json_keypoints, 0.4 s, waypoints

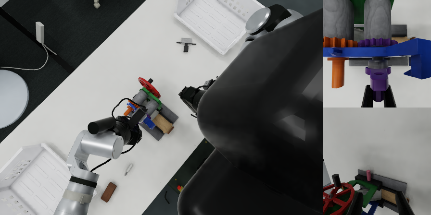R 220 -125 141, 50 1 -87, -87 -2 -50, 53. L 305 111 161, 0 -39 -92, -100 -1 0, 16. Camera 170 86 932, 13 -14 -98, -75 -66 0
{"right": {"points": [159.6, -127.0, 245.3, 251.0, -124.7, 159.6, 188.2, -125.8, 123.3]}, "left": {"points": [304.7, 157.3, 272.1, 287.0, 110.6, 161.5, 322.9, 111.1, 161.4]}}

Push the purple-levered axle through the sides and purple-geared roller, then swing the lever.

{"right": {"points": [159.6, -126.9, 245.2, 250.9, -124.6, 159.4, 188.3, -126.0, 123.2]}, "left": {"points": [304.5, 150.8, 271.5, 294.6, 103.9, 161.0, 314.6, 104.2, 160.9]}}
